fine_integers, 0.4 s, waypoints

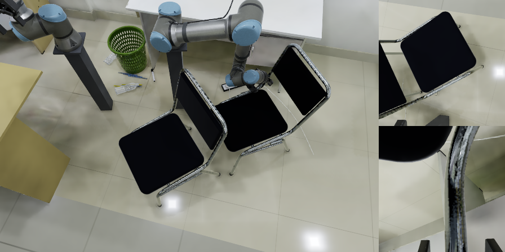R -116 -887 -222, 49 -51 -71, 76 64 7, 50. L -438 179 516, -17 -35 -92, -1 94 -35, 87. Camera -1128 -422 1146, 44 2 -90, -1 -100 -3
-11613,-88740,-22179,10398,21446,-3383,4995,-43817,17850,51637,-315,-29235,5363,8705

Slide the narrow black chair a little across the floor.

-10449,-89872,-23774,10417,21445,-3370,3660,-43826,17843,51637,-311,-29237,5355,8706
